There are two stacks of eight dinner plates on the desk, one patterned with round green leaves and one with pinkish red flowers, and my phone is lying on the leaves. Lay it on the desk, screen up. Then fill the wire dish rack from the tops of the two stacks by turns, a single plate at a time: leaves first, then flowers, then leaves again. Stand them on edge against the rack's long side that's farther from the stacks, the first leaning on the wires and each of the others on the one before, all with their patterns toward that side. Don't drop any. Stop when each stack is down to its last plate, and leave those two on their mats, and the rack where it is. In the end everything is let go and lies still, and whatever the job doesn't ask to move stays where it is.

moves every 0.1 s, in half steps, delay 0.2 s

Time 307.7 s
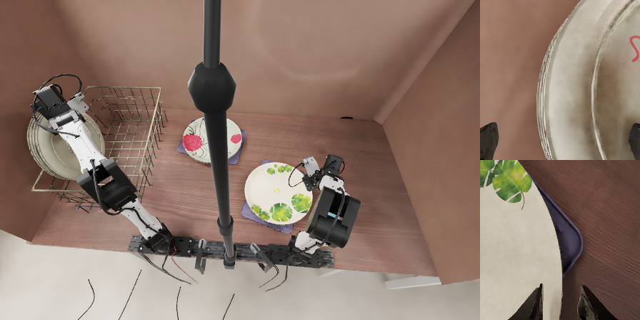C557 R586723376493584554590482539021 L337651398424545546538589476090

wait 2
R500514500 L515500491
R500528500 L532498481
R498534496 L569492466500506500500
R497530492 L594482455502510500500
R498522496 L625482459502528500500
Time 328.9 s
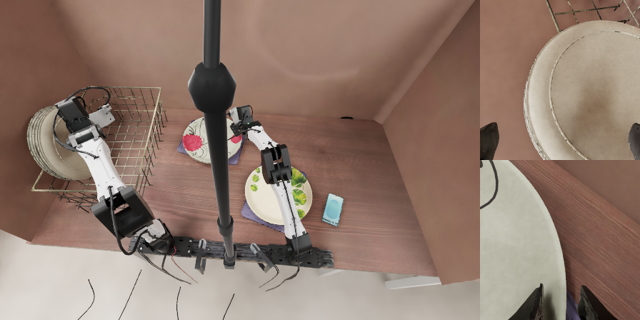C557 R504726457474568568584481551021 L367650390438547563532588465089

R471528472494500503500 L640502519498566496500
R469524469487500509500 L642506517497566494500
R467524463482498518500 L640508516497566494500
R458522460475496530500 L644516511497566494500
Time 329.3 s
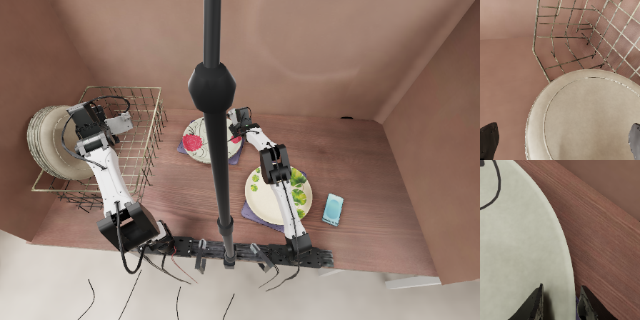C557 R503728457474567570584481550021 L386651391460550577521586454089

R452522456468494541500 L645522509498564496500
R446520453466492543500 L651538504495564494494
R446516457468492543500 L655548500495564494494
R444516457477492532500 L654574494495560494487
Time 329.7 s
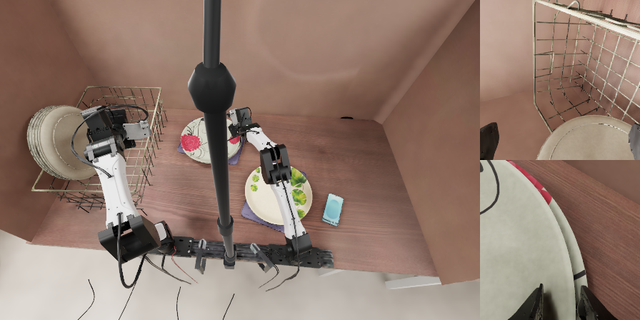C557 R501729455468568566587494549021 L406653391486552584508585448088

R442514459484492522500 L650590491497556494490
R442516459489492513500 L635608488497546494483
R438516453491490509500 L623620485497538494487
R433514452491490507500 L611632480495530494482
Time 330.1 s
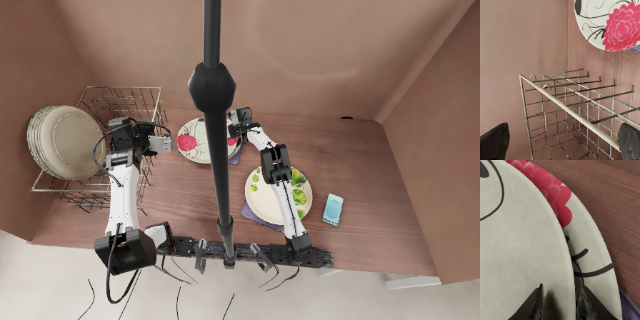C557 R497729452460569560587510548021 L429666390511554584493584447071

R435514448490490505500 L603636479493524495488
R450512452490492503500 L579636483491516495487
R464512459492492501500 L559636489491510495492
R488504473492494501521 L530632497490504495495
